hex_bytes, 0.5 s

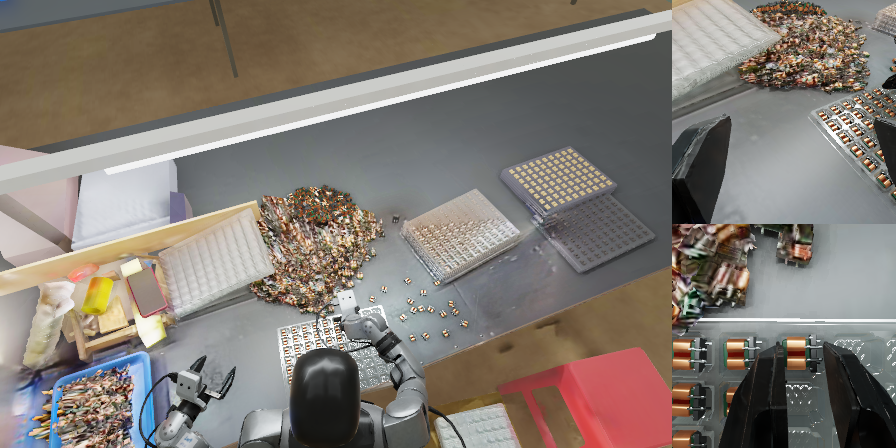R 25 1112 424, -12 86 49, 97 0 24, 20. L -298 952 243, 34 25 91, 94 -9 -33, 80. Camera 1133, -1 82 57, 100 1 0

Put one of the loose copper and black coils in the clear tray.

7E77FB7F080B7F17FF8E1800800800800800800000
